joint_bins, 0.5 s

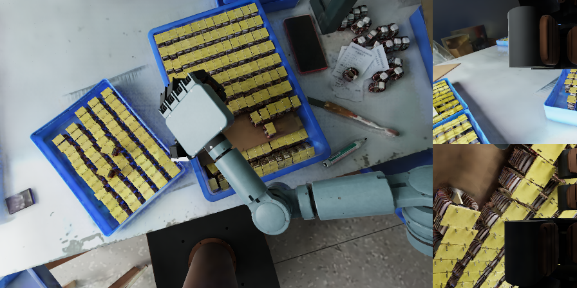R joints 129 -86 -11 70 -62 -65 -99, 447 -98 82, 27 -41 -87, -96 -3 -29, 38, tips -72 -74 107, -79 -122 115, -56 -133 113, -14 -81 62, 5 -92 52. L joints -94 -51 -125 79 -104 -132 -17, 362 422 170, 93 0 -37, 0 -100 -1, 147, tips -81 47 121, -118 210 87, -92 222 82, -12 82 61, 8 91 53. Camera 251 -91 594, 20 -6 -98, -28 -96 0

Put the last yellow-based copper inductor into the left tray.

129 127 128 126 128 129 129 50 128 126 126 130 131 127 130 133 126 128 128 128 128 128 128 128 128 128 128 128 128 128 254 128 128 128 128 128 128 128 128 128 128 128 128 128 128 128
